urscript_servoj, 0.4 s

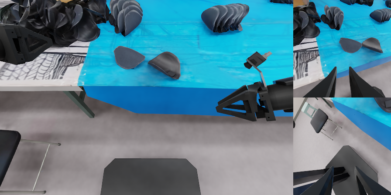R joints 0 51 7 -130 -90 -1 73, 371 -174 142, 11 76 -64, 63 -55 -54, 38. L joints 11 -46 6 133 61 17 -73, 493 276 245, 77 -36 -52, -34 -93 14, 22. Torso joints 100. Base. Camera 217 25 451, 50 0 -86, 0 -100 0
servoj([-0.0025, 0.8889, 0.1251, -2.2738, -1.5667, -0.0110, 1.2754]) # right
rq_move(158) # right
servoj([0.1905, -0.8039, 0.1085, 2.3198, 1.0683, 0.2928, -1.2661]) # left
rq_move(200) # left
set_torso([0.100])
set_base([0.000, 0.000, 0.0000])

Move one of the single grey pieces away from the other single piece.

rq_move(199) # left
set_base([0.019, -0.001, 0.0015])
